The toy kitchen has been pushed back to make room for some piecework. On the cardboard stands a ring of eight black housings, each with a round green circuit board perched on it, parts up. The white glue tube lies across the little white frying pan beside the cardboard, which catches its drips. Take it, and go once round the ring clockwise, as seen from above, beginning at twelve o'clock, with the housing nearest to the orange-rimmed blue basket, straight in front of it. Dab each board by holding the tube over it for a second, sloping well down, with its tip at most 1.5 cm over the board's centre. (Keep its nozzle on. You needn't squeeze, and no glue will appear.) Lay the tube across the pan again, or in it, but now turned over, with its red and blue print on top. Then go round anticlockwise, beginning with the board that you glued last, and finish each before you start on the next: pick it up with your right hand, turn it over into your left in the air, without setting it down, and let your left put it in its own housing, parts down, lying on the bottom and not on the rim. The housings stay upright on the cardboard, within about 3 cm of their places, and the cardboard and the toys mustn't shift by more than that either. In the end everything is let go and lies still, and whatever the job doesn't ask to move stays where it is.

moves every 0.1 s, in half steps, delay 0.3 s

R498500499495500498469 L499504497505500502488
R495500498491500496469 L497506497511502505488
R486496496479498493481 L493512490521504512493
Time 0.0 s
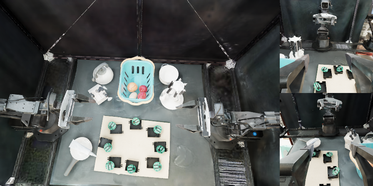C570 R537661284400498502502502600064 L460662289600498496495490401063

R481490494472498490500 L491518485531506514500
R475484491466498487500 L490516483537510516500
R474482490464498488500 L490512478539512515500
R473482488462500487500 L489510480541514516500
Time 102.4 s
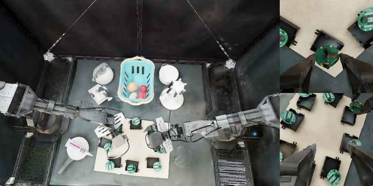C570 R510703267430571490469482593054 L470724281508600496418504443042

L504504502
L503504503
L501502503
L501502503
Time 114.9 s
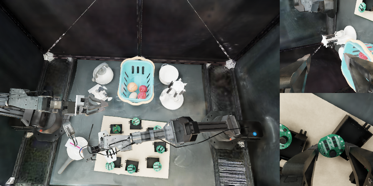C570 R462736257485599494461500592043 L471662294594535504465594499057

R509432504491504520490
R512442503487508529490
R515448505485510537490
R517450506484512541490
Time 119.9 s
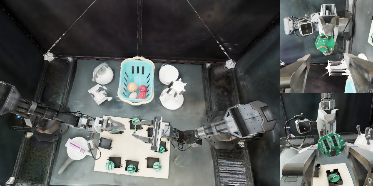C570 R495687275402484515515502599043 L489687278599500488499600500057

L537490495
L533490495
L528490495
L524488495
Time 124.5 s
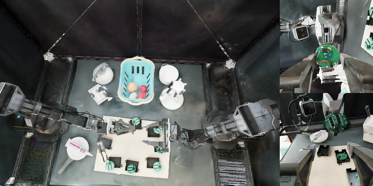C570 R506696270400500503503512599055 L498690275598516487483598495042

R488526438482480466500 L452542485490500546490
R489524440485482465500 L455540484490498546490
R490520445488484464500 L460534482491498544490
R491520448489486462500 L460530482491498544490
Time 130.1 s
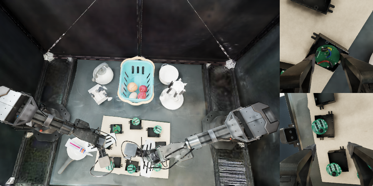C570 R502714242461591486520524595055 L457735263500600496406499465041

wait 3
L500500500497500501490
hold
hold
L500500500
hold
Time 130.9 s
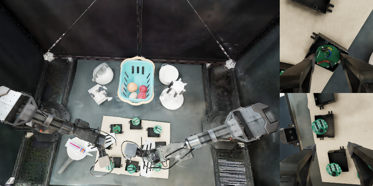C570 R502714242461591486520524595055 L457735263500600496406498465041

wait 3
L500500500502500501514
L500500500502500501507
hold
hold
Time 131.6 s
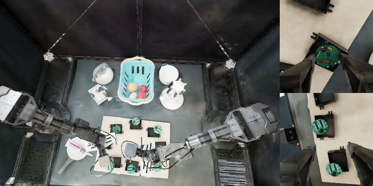C570 R502714242461591486520524595055 L456735263500600495406498465043

hold
hold
hold
hold
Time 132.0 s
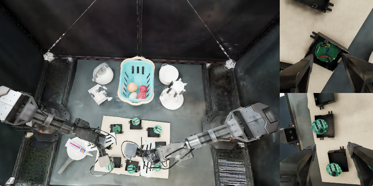C570 R502714242461591486520524595055 L456735263499600496406498465048

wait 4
L503488499
L503478499
L505454504496500494510
L510430511494498489510
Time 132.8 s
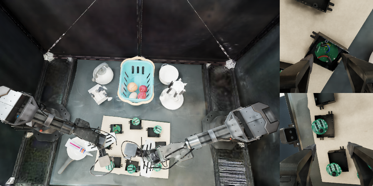C570 R502714242461591486520524595055 L456735264499600496406498465048

L517418521490498478505
L524416530489498471500
L516438527491498476500
L514444528490498474500
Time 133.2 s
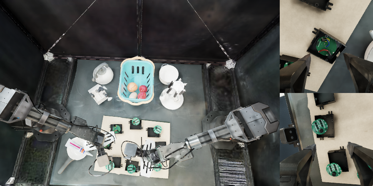C570 R502714242461591486520524595055 L457728264502600494406500465057

L514440533489500466500
L509456524492500474500
R488504497503500497500 L509460524494498473500
R472506494504498495500 L511458525495500467500
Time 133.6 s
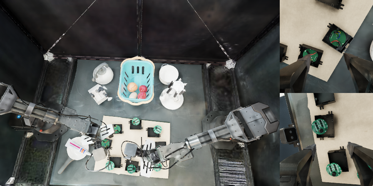C570 R502714242461591486520524595055 L461715269519597488408514464057

R448510490508498493500 L513454525495502463500
R433514488511498490500 L513460525497500463500
R439512490511498490500 L507472518497500472500
R436512491511500490500 L506478516499502473500
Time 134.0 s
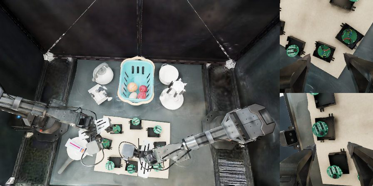C570 R499715241462592487520522596055 L465707273538591485412530464057

R428512490511500490500 L506480516500502471500
R434512490511502490500 L504482515501500474500
R440508493510502491500 L504484515501500472500
R446504493508502493500 L503488512503500473500
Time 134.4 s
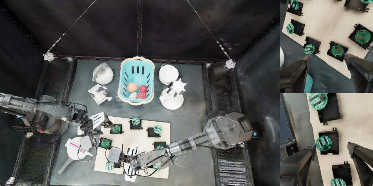C570 R487718239469595493521514597055 L467700276554582483419547465057

R452502494507502494500 L503490512502500477500
R467498496506502496500 L500496509503500484500
R472498499506502496500 L500498509503498484500
R476496496 L501498507504500482500
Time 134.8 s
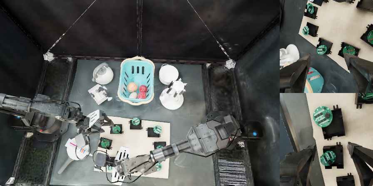C570 R477721237475597499522507597055 L469696278568572483428561467057

R477494496503502497500 L500500504503500484500
R482492496 L498502504502500486500
R483492499503502499500 L498502504504500486500
R484492497 L500500504506502476500
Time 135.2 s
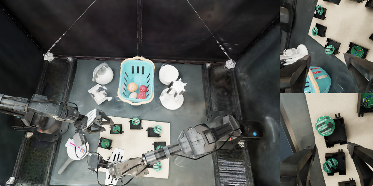C570 R472723237478597502524503597055 L470694279575564485435569469057

R486494498503502499500 L501500503510502467500
R490492498 L499500502510500463500
R496488500 L497500501511502466500
R498488499 L496502500510500474500
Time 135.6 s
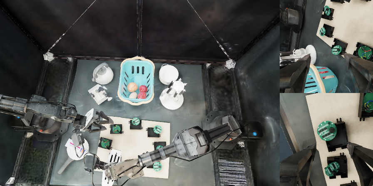C570 R469723236479598504525502597055 L471693280583554486444578472057

R498486499 L496506500506500481500
R498488499 L496512500503500493500
R498488499 L496512500
R500490500 L496514500
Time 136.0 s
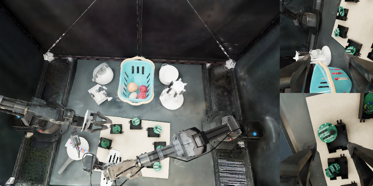C570 R468724236480598504525501597055 L471691280592537489462590478057

R501492498 L496514500
R501492498 L496516500
R499492497 L496512498
R498492499 L498506499
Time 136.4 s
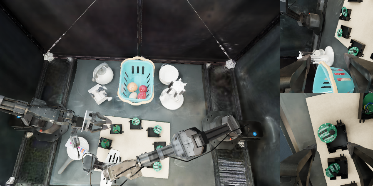C570 R468723236480598504525501597055 L471691280593534489464591479057

R500492500 L498504499
R498492499
R500492500
R498492499
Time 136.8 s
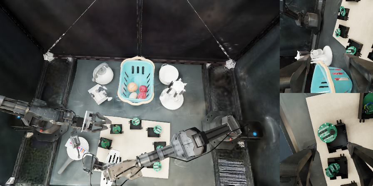C570 R468723236480598504525501597055 L471692280593535489463590479057

R498492499
R498496499
hold
R500496500
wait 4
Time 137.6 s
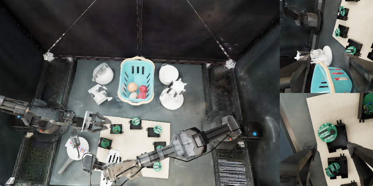C570 R468722236479598504525501597055 L471692280593535489463591479057

hold
R498510499
R496520498
R495536498
R495550498
R496558498
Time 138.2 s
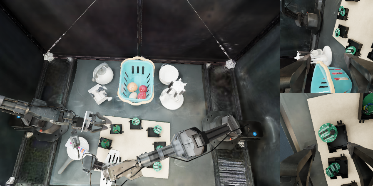C570 R467722236479598504525502597055 L471692280593535489463591479057

R500562500
R502558501502500495500
R502554501
R504554502502500495500
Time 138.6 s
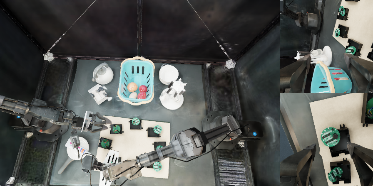C570 R466725235476597503525503597055 L471692280593535489463591479057

R506554501503500493500
R507548503503500493500
R507546503503500493500
R504544502502500495500
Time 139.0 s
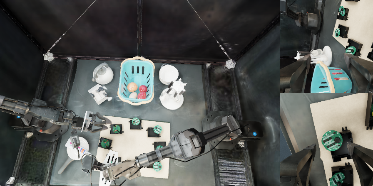C570 R465728235476597503525504597055 L471692280593535489463591479057

R505542502502500495500
R505534502
R505532502
R507534503502500495500
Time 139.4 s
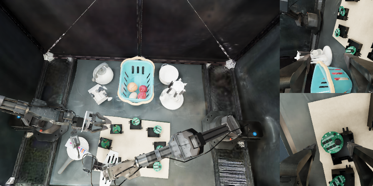C570 R465731235477597503525503597055 L471692280593535489463591479057

R507532503502500495500
R505524502
R505518502
R504510502
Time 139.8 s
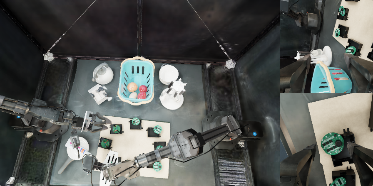C570 R465732235477597503525503597055 L471692280593535489463591479057

hold
R502504501
hold
hold
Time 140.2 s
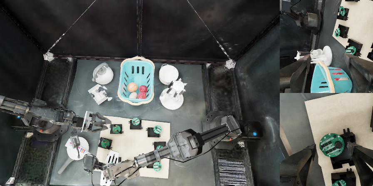C570 R465735235478598504525502597055 L471692280593535489463591479057

R500500500500498500477
R501502498500500500477
R500498500500500500487
R499498497500500500492
R501498498500500500492
R500500500500500500492
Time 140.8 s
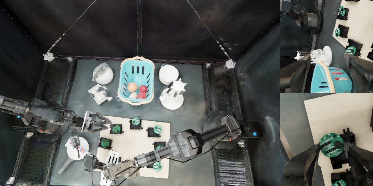C570 R465735235479598504525501597041 L471692280593535489463591479057

R503490499
R504480500
R507460503
R508438506498498504490
R507426510491496511490
R503420512485494519490
R504428521481494529490
R505436533476494533490
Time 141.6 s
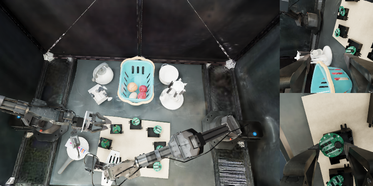C570 R467732236480598504525501597041 L471692280593535489463591479057

R504440539476496540490
R508440541475500541490
R509442539477502542490
R511444538480504544490
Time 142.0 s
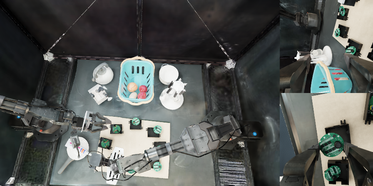C570 R470724237466594492518515597041 L471692280593535489463591479057

R511444540484508545490
R512446542486510546490
R513448545489510545490
R514450548491512544490
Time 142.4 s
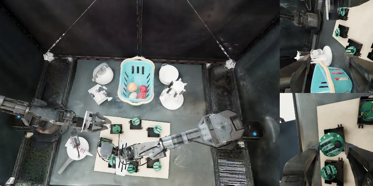C570 R472716242445581481513531594041 L471692280593535489463591479057

R514450552493514545490
R517450551493514545490
R520454553495514546490
R522456554497514545490
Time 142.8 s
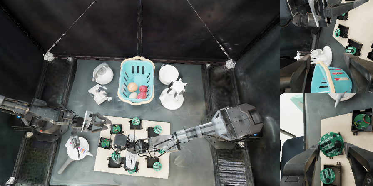C570 R475709247425563479508540591041 L471692280593535489463591479057

R523458556500516544490
R525460557501518542490
R528462559504520541490
R531462558508522541490
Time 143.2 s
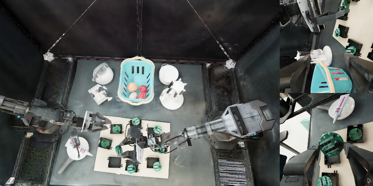C570 R479701254410540483503544590041 L471692280593535489463591479057

R533466559511522540490
R536468556511522538490
R541472547514522537490 L512496499501500494500
R541478545518524534490 L521494496500500489500
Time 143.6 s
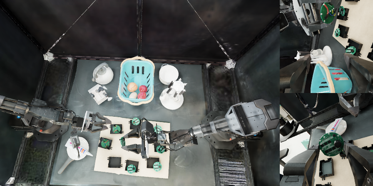C570 R484695263401516495502542591041 L471692280593535489463591479057

R540488538517522530490 L542490495499498478500
R538494532516520523490 L553484493498498471500
R529500524513514515490 L548482491499500473500
R519506517509510509490 L542480490497502477500
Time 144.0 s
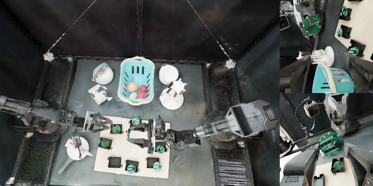C570 R490687271401492508505536593041 L473692280594531490467592479057

R512512512507508503490 L537482490496502479500
R511514509506506501490 L534484493496502480500
R508514506506504501490 L528484495497502483500
R507514508506504501490 L525486498496500485500
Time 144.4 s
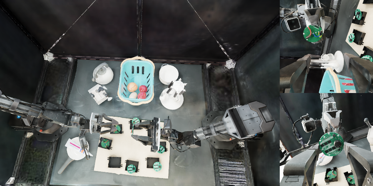C570 R494685274403480515509531595041 L481691279598518490480596478057

R506516507505504498490 L519488502497500488500
R505516504 L517488501497500488500
R505516504 L519486502497500488500
R503516503 L520488500496500489500
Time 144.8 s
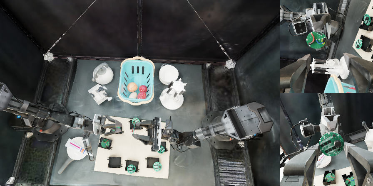C570 R495684275404477517510529595041 L485690277599509488489597476057

R502516505 L517488501497500492500
R503512503 L510490502
R503510503 L505490504
R501504503 L504492506
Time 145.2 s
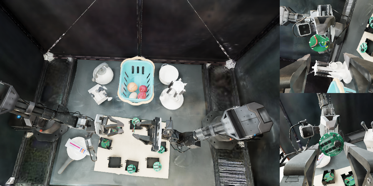C570 R496685275404478517510528595041 L488689277599503487494597475057

L504492506
L504492506
L503494503
L502494501
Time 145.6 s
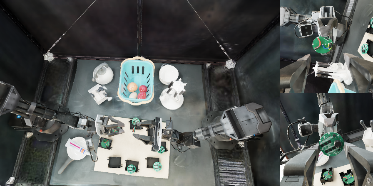C570 R496686275404479517511528595041 L488689277599502487494597475057

L502496501
hold
hold
hold
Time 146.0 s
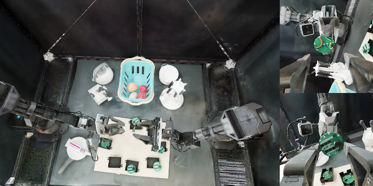C570 R496686275404479517511527596041 L489688277599502487495597475057

L512498499
L523496497
L533502495
L533504495
L528506495
L524506495
L520504496
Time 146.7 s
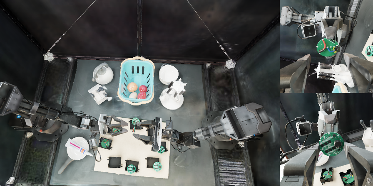C570 R496686275404479517511527596041 L493687277599500487496597474057

L514506498
L514504498
L515504496
L517506497
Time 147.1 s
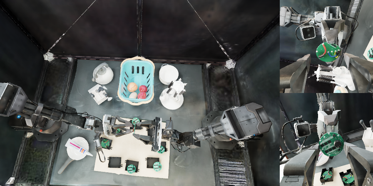C570 R496686275404479517511527596041 L497687276599501487496597474057

L512506499
L505504498
L501504498
L501504498
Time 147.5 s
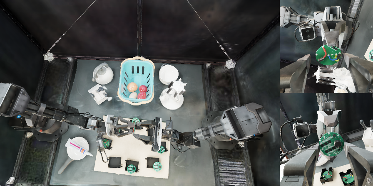C570 R496686275404479517511527596041 L499687276599501487496597474057

L501504498
L501506498
hold
hold
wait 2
